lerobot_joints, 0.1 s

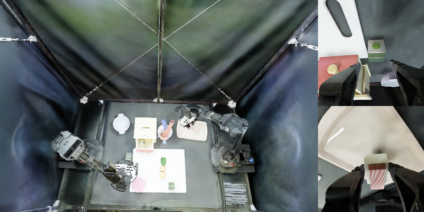R joints -45 16 20 2 70 4, 213 -239 50, -22 -19 -96, 67 -75 -1, 35. L joints -32 4 35 28 65 46, -48 192 74, 48 -4 -88, 6 100 -2, 51. Camera -212 11 1236, 44 -1 -90, 2 -100 2
{"right_j1.pos": -44.6, "right_j2.pos": 15.8, "right_j3.pos": 20.1, "right_j4.pos": 1.9, "right_j5.pos": 70.3, "right_j6.pos": 3.5, "right_grip.pos": 57, "left_j1.pos": -31.7, "left_j2.pos": 4.3, "left_j3.pos": 35.4, "left_j4.pos": 27.7, "left_j5.pos": 65.3, "left_j6.pos": 46.2, "left_grip.pos": 83}

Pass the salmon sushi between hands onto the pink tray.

{"right_j1.pos": -45.1, "right_j2.pos": 16.0, "right_j3.pos": 20.2, "right_j4.pos": 1.9, "right_j5.pos": 70.4, "right_j6.pos": 3.6, "right_grip.pos": 36, "left_j1.pos": -31.9, "left_j2.pos": 5.6, "left_j3.pos": 35.9, "left_j4.pos": 27.6, "left_j5.pos": 65.3, "left_j6.pos": 45.7, "left_grip.pos": 82}
